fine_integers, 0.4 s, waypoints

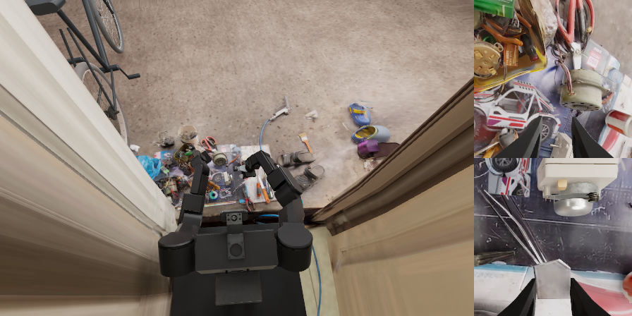R 504 -73 77, -5 34 -94, 99 16 1, 29. L 582 154 160, 53 -13 -84, 43 -81 40, 27. Camera -134 7 1438, 49 -3 -87, -5 -100 0
50420,-7304,7693,-18567,-21787,-3365,2878,58167,15385,15971,26461,7798,7126,2681

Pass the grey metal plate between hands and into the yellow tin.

52692,-2145,12289,-15763,-21895,-4867,1812,55286,11478,17774,24458,6371,6154,2848
